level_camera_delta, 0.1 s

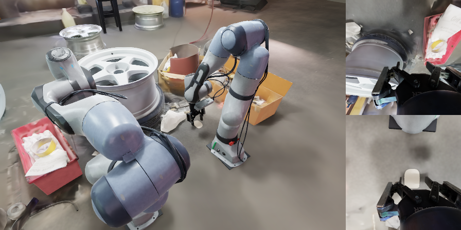R 170 900 911, 19 95 -23, -78 0 -62, 79. L -425 547 666, -23 90 37, -85 0 -53, 88. Camera 922, 0 67 74, 100 0 0

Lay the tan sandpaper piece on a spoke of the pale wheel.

R502502500500501500499
